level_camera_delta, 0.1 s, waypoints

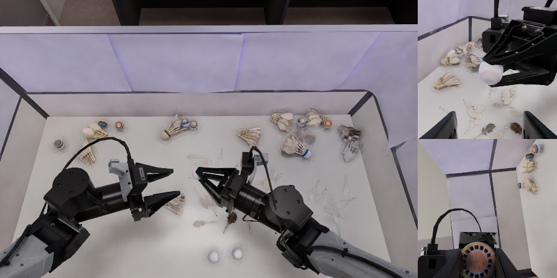R -10 553 175, -86 6 50, 1 99 -11, 25. L -80 557 159, 93 17 32, 34 -11 -94, 51. Camera 763, 0 90 43, 100 0 0

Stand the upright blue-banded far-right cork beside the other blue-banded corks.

R500494500502501502494 L508486503505502494500
